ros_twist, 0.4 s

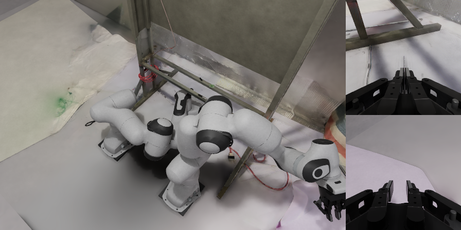R 171 -843 335, -32 -61 -73, -76 62 -18, 24. L 481 180 35, 35 81 -47, 92 -40 0, 2. Camera -428 -495 1383, 45 36 -82, 63 -78 0

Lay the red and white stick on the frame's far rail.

right_twist: {linear: {x: 0.001, y: 0.000, z: 0.001}, angular: {x: 0.00, y: 0.00, z: 0.00}}
right_gripper: {position: 0.024}
left_twist: {linear: {x: 0.000, y: 0.001, z: 0.000}, angular: {x: 0.00, y: 0.00, z: 0.00}}
left_gripper: {position: 0.000}
